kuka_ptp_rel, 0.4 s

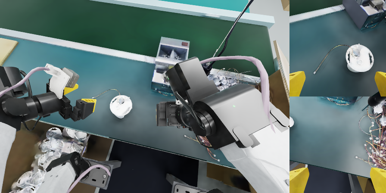R joints 36 78 72 -69 6 22, 233 -69 184, 27 8 -96, 24 -97 -1, 83. L joints 35 55 44 -54 45 48, 235 246 180, 66 -39 -64, -43 -90 11, 94. Camera 91 1 596, 40 10 -91, 23 -97 -1

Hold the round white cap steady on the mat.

R: PTP_REL {A1 5.19, A2 12.43, A3 8.15, A4 0.81, A5 -1.37, A6 3.35}
R: GRIP(68.3)
L: PTP_REL {A1 4.88, A2 4.30, A3 -7.32, A4 1.50, A5 9.44, A6 15.33}
